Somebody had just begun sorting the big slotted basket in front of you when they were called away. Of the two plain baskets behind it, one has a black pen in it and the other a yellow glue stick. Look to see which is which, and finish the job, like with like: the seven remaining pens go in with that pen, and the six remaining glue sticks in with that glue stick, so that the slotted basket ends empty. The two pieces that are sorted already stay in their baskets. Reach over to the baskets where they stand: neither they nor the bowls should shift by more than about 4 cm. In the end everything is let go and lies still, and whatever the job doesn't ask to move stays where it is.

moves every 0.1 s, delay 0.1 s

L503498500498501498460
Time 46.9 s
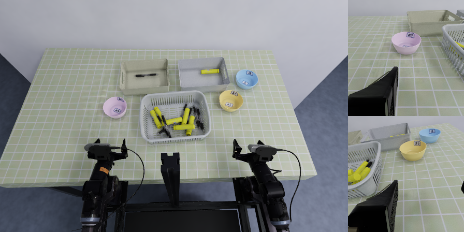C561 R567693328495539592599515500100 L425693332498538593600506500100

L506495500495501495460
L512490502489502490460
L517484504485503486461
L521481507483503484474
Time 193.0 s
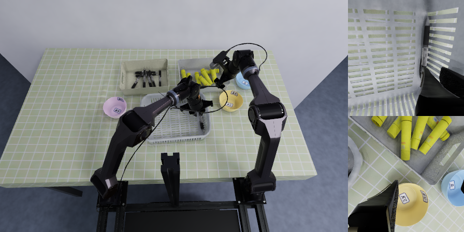C561 R554691409496595532572481566099 L521707368523597502597477504021

L504525510499499501500
L504524511
L505520509
L505517508
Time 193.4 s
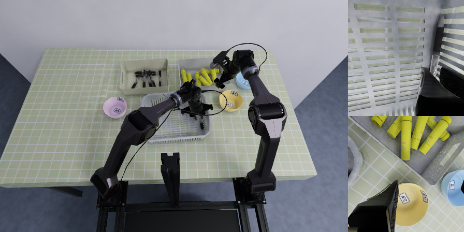C561 R554691409496595532572481566099 L521717369520598500598480505021

L505513507
L504512505
L502509503
L501510502
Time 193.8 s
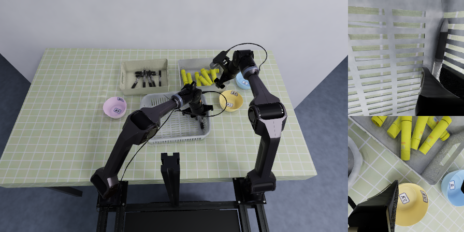C561 R554691409496595532572481566099 L523720371521598502597478506021

L500509501
L499508500
L499505500500501500484
L499504500500501500484
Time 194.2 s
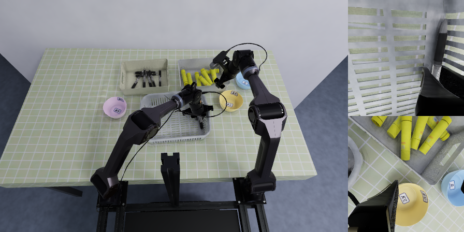C561 R554691409496595532572481566099 L523721371521598502597478506016

L499503501499501500494
L499502500
L499499500
L499495500
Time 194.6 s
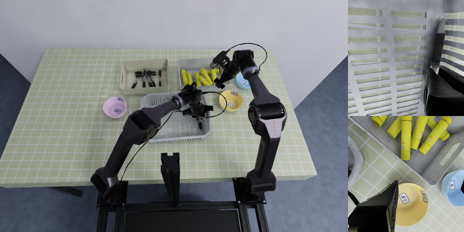C561 R554691409496595532572481566099 L523721371522598502597478505009

L498485500
L498475501500500500491
L497463501503499499491
L497454502505499498491
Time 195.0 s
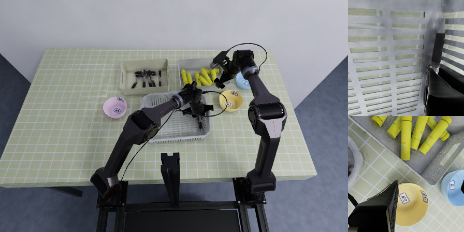C561 R554691409496595532572481566099 L523719371521598501598479505009

L496448502507499497491
L495448501508499497491
L495450500508499498491
L494454498507499498491
